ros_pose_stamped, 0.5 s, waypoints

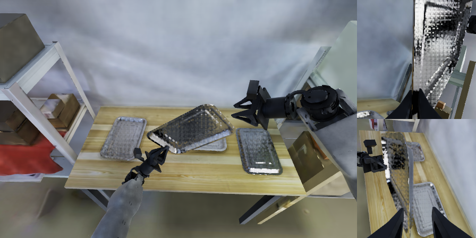R 546 -124 477, 45 69 -57, 89 -35 29, 33. L 569 111 225, 47 -69 55, -88 -36 30, 6. Base. Camera 157 61 880, 66 0 -75, 0 -100 0
right_pose: {position: {x: 0.5465, y: -0.1244, z: 0.4772}, orientation: {x: -0.692, y: -0.551, z: -0.442, w: 0.145}}
right_gripper: {position: 0.0327}
left_pose: {position: {x: 0.5688, y: 0.1112, z: 0.2246}, orientation: {x: 0.454, y: -0.143, z: 0.688, w: 0.548}}
left_gripper: {position: 0.0062}
base: {forward: 0.0000, left: 0.0000, turn_left: 0.000}

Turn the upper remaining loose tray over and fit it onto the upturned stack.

right_pose: {position: {x: 0.5515, y: -0.0875, z: 0.4433}, orientation: {x: -0.699, y: -0.550, z: -0.436, w: 0.139}}
right_gripper: {position: 0.0200}
left_gripper: {position: 0.0000}
